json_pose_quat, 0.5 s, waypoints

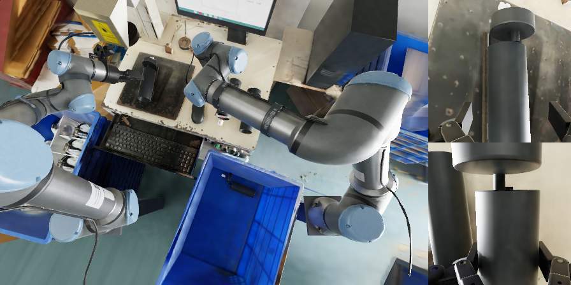R 512 -68 63, -21 -36 -91, 30 86 -41, 61. L 593 358 95, 34 -43 -84, -10 -90 42, 80. Camera 102 1 868, 24 0 -97, 0 -100 0
{"right": {"position": [0.512, -0.068, 0.063], "rotation": [0.073, -0.171, -0.962, 0.201], "gripper": 0.061}, "left": {"position": [0.593, 0.358, 0.095], "rotation": [0.220, 0.958, -0.011, 0.181], "gripper": 0.080}}

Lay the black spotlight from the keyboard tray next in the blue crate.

{"right": {"position": [0.388, -0.058, 0.101], "rotation": [-0.013, -0.005, -0.985, 0.171], "gripper": 0.021}, "left": {"rotation": [0.220, 0.958, -0.011, 0.182]}}
